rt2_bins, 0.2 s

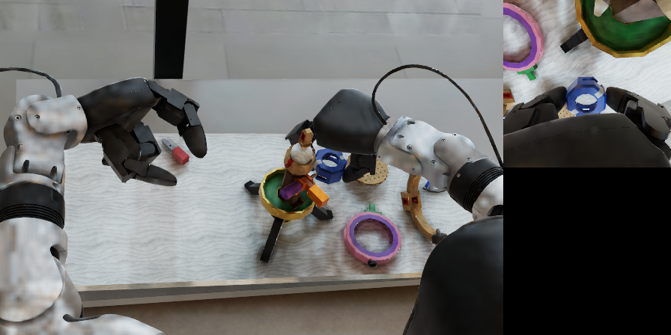R 402 -45 98, 0 -2 -100, 48 88 -2, 43, tips -22 72 125, -21 123 117, -53 60 56. L 292 162 237, -58 -73 -36, 76 -64 9, 36, tips 3 60 128, 3 104 132, 42 40 58. Camera -135 202 780, 61 -16 -78, -8 -99 14

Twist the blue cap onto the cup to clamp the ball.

0 128 128 127 128 128 128 255 128 128 128 128 128 128 128 128 128 128 128 128 128 128 128 143 128 128 128 128 128 128 128 128 128
